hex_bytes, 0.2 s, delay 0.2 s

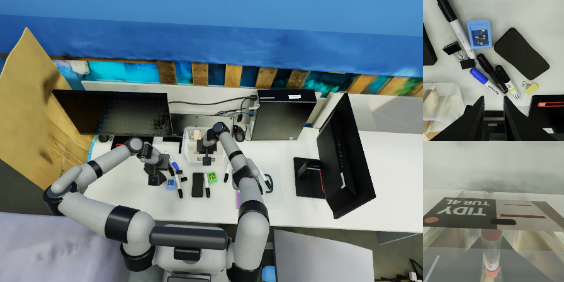R -4 1140 640, 0 100 7, -100 1 -1, 17. L -217 1027 498, 2 99 14, -100 1 7, 19. Camera 1202, 2 85 53, 100 -2 0

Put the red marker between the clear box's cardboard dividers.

800800800800800800DA2800800800800800800CB5
